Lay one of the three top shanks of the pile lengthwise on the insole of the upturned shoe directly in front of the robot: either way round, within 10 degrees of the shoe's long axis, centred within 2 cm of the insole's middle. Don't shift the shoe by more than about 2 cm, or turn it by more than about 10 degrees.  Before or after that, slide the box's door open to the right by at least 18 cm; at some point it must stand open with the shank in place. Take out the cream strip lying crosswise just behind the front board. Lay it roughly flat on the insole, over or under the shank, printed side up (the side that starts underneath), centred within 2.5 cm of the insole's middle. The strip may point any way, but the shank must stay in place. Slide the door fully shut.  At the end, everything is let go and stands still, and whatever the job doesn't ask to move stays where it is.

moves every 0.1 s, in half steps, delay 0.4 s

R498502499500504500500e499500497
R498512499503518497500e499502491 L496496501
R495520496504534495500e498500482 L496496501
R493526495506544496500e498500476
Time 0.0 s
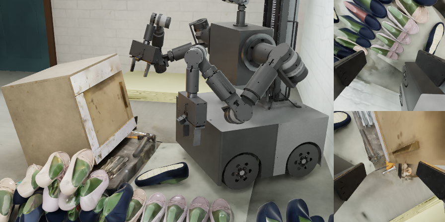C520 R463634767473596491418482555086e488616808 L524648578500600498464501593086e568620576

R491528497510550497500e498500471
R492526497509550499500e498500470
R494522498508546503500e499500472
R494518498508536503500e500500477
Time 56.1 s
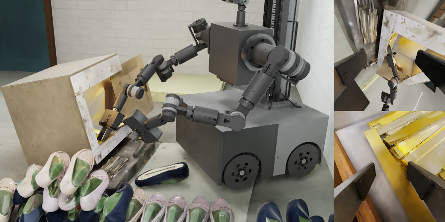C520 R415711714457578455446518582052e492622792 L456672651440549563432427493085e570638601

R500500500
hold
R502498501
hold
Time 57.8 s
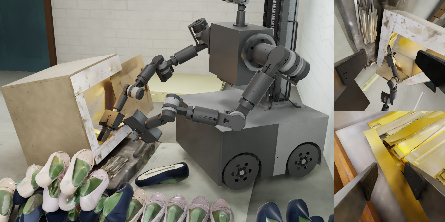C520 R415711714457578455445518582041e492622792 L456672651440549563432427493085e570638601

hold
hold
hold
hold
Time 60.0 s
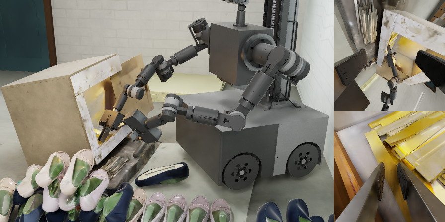C520 R415711713457578454445518582018e492622792 L456672651440549563432427493085e570638601

R500500500500500500495
R500500500500500500495
R500500500500500500495
R500500500500500500495
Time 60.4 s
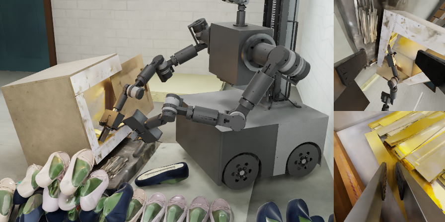C520 R415711713457578454445518582012e492622792 L456672651440549563432427493085e570638601

hold
hold
hold
hold
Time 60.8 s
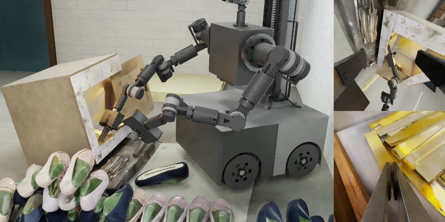C520 R415711713457578454445518582000e492622792 L456672651440549563432427493085e570638601

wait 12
R498494499500500500507
R497488501500500500507
R498490499499498502540
R497496497497496503540
R498498495497496503516
R498498495497496503500
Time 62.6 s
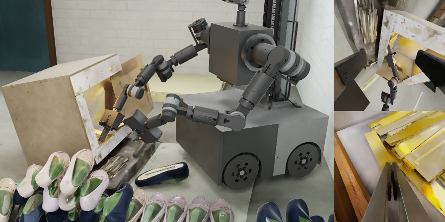C520 R416711714458578455445518582003e492622793 L456672651440549563432427493085e570638601

R498498495497494503500
R499500496497496503500
hold
hold
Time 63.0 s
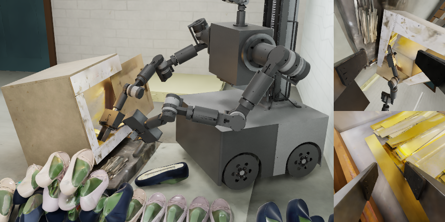C520 R415709713457576452442518579043e492622793 L456672651440549563432427493085e570638601

hold
hold
hold
hold
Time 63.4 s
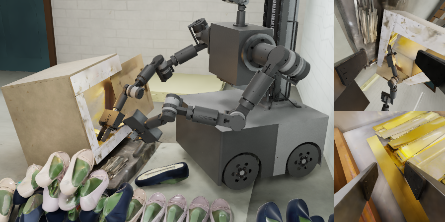C520 R415710712457575450440518578043e492622794 L456672651440549563432427493085e570638601

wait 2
R501504498
R500504500
R502504501
R502506501
R500506500
hold
R500502500
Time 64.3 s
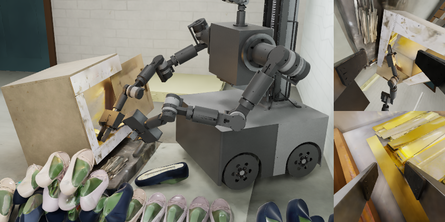C520 R415710712457575450441518578043e492622793 L456672651440549563432427493085e570638601

R502504501
R502506501
Re495490496
R500500500
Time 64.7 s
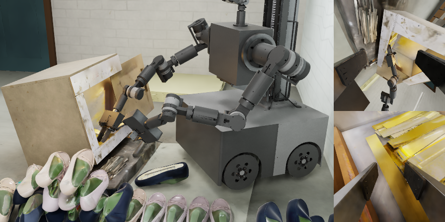C520 R415711712457575450441518578043e493622793 L456672651440549563432427493085e570638601

R500500500
hold
hold
hold
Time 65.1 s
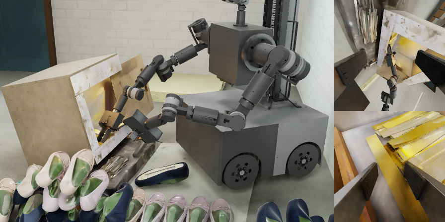C520 R415711712457575450440518578043e492622792 L456672651440549563432427493085e570638601

hold
R501500498500500500495
R503498497500500500495
hold
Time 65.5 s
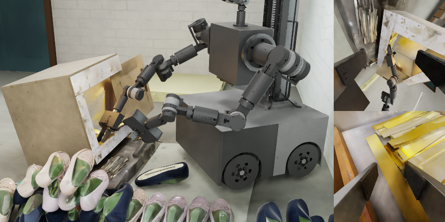C520 R415711712457575449440518578043e492622793 L456672651440549563432427493085e570638601

R501500496
R501500496
R503500497
R503500497
hold
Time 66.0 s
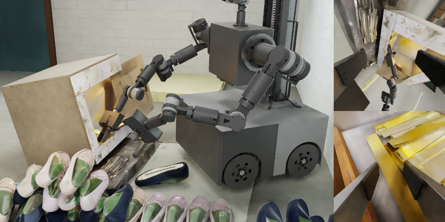C520 R415711712456575450441518578039e492622793 L456672651440549563432427493085e570638601

hold
hold
hold
R501500498500500500495
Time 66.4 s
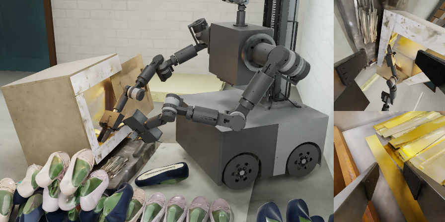C520 R415711711456575450440518578039e492622793 L456672651440549563432427493085e570638601

R500500500500500500495
hold
hold
hold
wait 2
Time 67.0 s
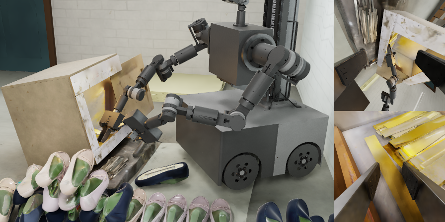C520 R415711711456575450440518578035e492622793 L456672651440549563432427493085e570638601

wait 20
R500500500500500500495
R500500500500500500495
R500500500500500500495
R500500500500500500495
R500500500500500500495
R500500500500500500495
R500500500500500500495
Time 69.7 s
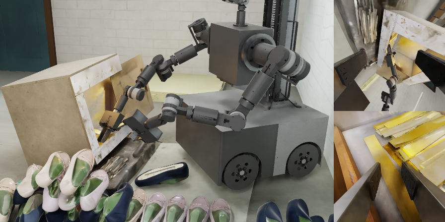C520 R415711711456575450440518578031e492622793 L456672651440549563432427493085e570638601

R500502500500500500495
R499502502500500500495
R499500502500500500495
R499500502500500500508
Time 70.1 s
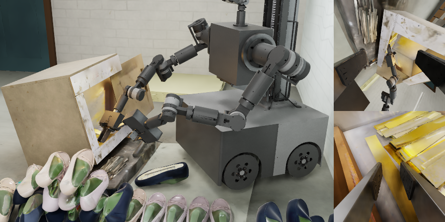C520 R416711711457575449440518578027e492622793 L456672651440549563432427493085e570638601

hold
hold
hold
hold
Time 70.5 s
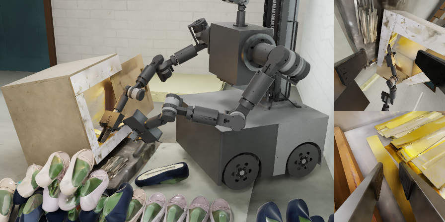C520 R416711711457574449440518578025e492622792 L456672651440549563432427493085e570638601

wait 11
R501500496503506499514
R502498494504510495500
R504498495505506498490
R503500497503508497486
R502500494503508497495
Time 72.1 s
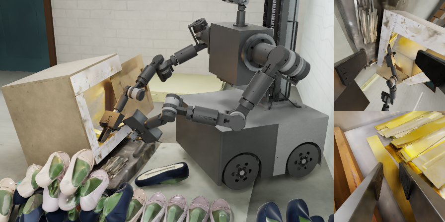C520 R416710710456575450442519579035e492622792 L456671651440549563432427493085e570638601

R503498492503508497500
R505498493503506497500
R504500495e509510493
Re508512496
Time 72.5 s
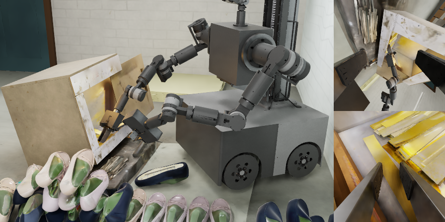C520 R416711711455578456448517584026e492622790 L456671651440549563432427493085e570638601

R499492497
R496482499
R498486499500500500514
R498496499500500500514
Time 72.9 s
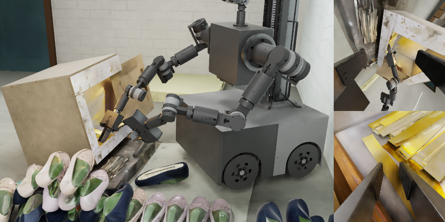C520 R416711710455579459450516585025e493622788 L456671651440549563432427493085e570638601

hold
hold
hold
hold
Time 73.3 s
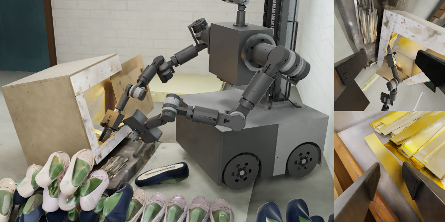C520 R417710710456580459451517585039e493622789 L456671651440549563432427493085e570638601

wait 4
R500498500
R499496502
R499494502
R500494500
R500498500
R499500502e508512503
R499500504500498500500e507514505
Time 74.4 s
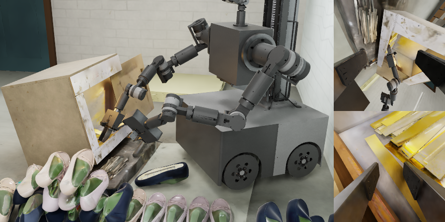C520 R417709710456580458450517585039e493622789 L456671651440549563432427493085e570638601

R501502504500496500500
R501502504
R499500504498498499500
R501502504
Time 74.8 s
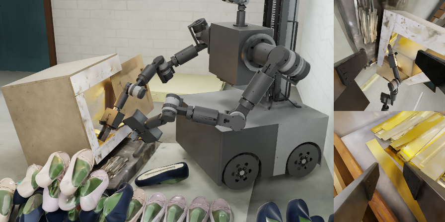C520 R416708710456579458450517585039e493623790 L456671651440549563432427493085e570638601

R501502504500496500500
R501502504
R501500504498498499500
R499500504
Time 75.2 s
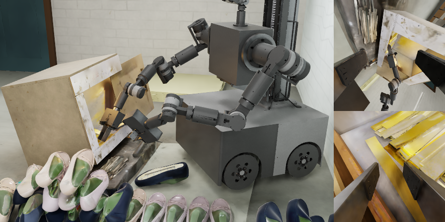C520 R416708711457579457448517584039e493623791 L456671651440549563432427493085e570638601

R499502504500498500500
R501502504500496500500
R500500506
R500500506498498499500
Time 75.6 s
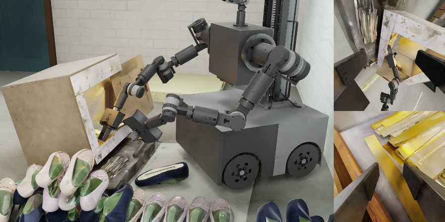C520 R417709712458579456446517582039e493623792 L456671651440549563432427493085e570638601

hold
R499502502
R500504500
R501504498
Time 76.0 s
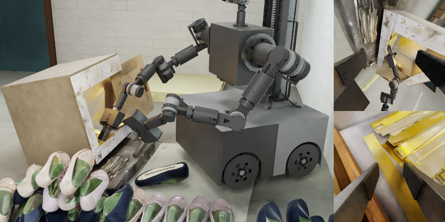C520 R416709713459579454444517581039e493623793 L456671651440549563432427493085e570638601

R502506501
R502506501
R503504499
R500504500
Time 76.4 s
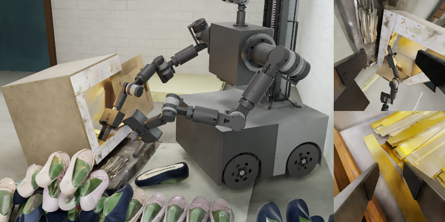C520 R416709713459579454444518581039e493623793 L456671651440549563432427493085e570638601

R500504500
R503504499
R503504499
R502504501
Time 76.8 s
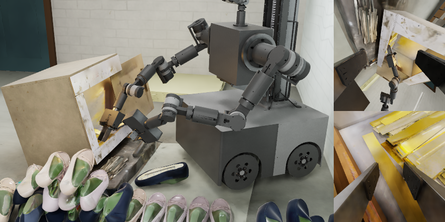C520 R416710713459579454444518581039e493623792 L456671651440549563432427493085e570638601

R502506501
R500506500
R500504500
R500500500500500500500
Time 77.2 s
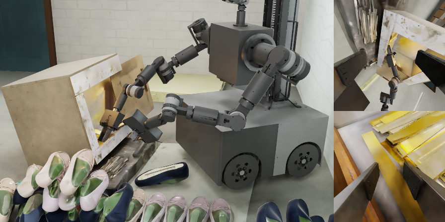C520 R417711713459579454444518581039e493624792 L456671651440549563432427493085e570638601

R500500500
R501508503
hold
hold
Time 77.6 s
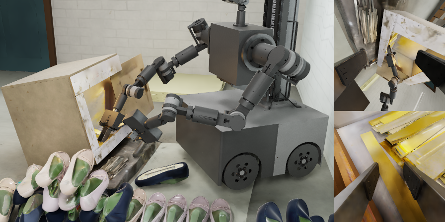C520 R417711712459578453444518581039e494624792 L456671651440549563432427493085e570638601

hold
R501500498
R503500497
R503498497
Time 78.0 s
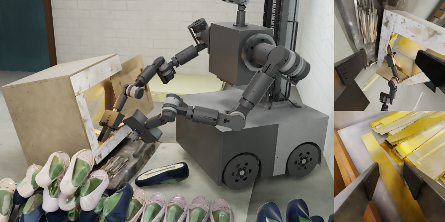C520 R416711713458578453444518581039e494624792 L456671651440549563432427493085e570638601

R501498496
R501500496
R503500497503500499495
R504498495503500499495
R502498494
R501500496
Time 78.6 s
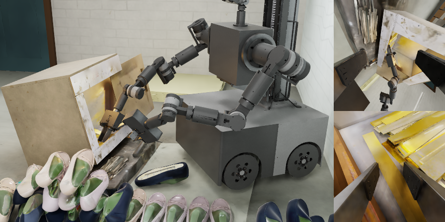C520 R416711712458578453444518581039e494624792 L456671651440549563432427493085e570638601

R501500496
hold
hold
hold
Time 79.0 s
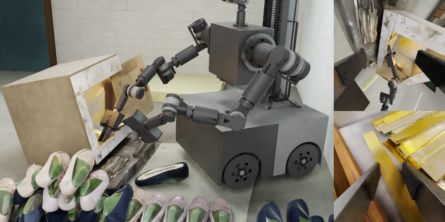C520 R417711711458579454444517581035e494624791 L456671651440549563432427493085e570638601

hold
R500500500500500500495
R502502501500500500495
R500502500500500500495
R500500500500500500495
R502500501500500500495
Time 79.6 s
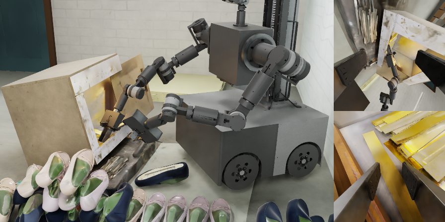C520 R417711711458579454444517581033e494624791 L456671651440549563432427493085e570638601

R502502501500500500508
R500500500
R500500500
hold
